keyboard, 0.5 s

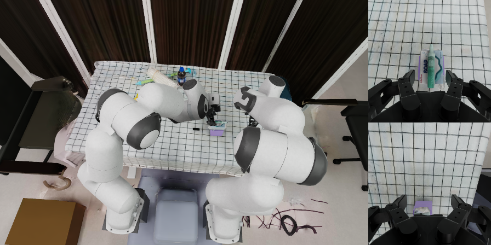R 360 998 580, -9 100 0, -4 0 -100, 81. L 189 1041 614, 46 89 -1, -5 1 -100, 57. Camera 1179, 2 87 49, 100 -2 0

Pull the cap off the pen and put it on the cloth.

R> x1 L> a39 r56 w1 z28
